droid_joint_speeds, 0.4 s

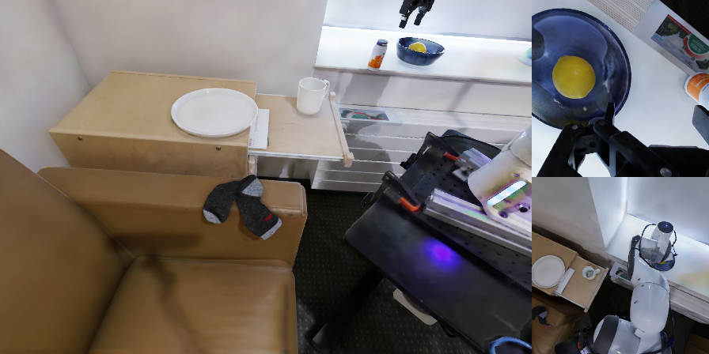R joints -54 39 12 -86 -10 123 -28, 509 -497 145, -1 0 -100, 21 98 0, 83. Camera 107 628 417, 48 -50 -72, -68 -73 5

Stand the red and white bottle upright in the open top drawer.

[0.11, -0.18, 0.05, -0.26, 0.00, 0.08, 0.19, 0.07]
